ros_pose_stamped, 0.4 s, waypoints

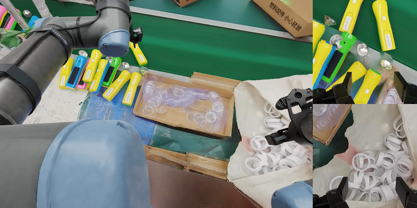R 379 -289 225, 24 -15 -96, 46 -85 25, 69. L 639 288 204, 25 9 -96, 43 -90 3, 62. Camera 147 68 768, 42 8 -90, 20 -98 1
right_pose: {position: {x: 0.3792, y: -0.2890, z: 0.2251}, orientation: {x: 0.957, y: 0.251, z: 0.099, w: 0.107}}
right_gripper: {position: 0.0688}
left_pose: {position: {x: 0.6387, y: 0.2878, z: 0.2043}, orientation: {x: -0.966, y: -0.220, z: -0.134, w: 0.017}}
left_gripper: {position: 0.0618}

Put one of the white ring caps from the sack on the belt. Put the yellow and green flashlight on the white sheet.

right_pose: {position: {x: 0.3813, y: -0.2820, z: 0.1510}, orientation: {x: 0.930, y: 0.334, z: 0.041, w: 0.146}}
right_gripper: {position: 0.0692}
left_pose: {position: {x: 0.7360, y: 0.2791, z: 0.1249}, orientation: {x: -0.951, y: -0.292, z: -0.098, w: 0.023}}
left_gripper: {position: 0.0622}
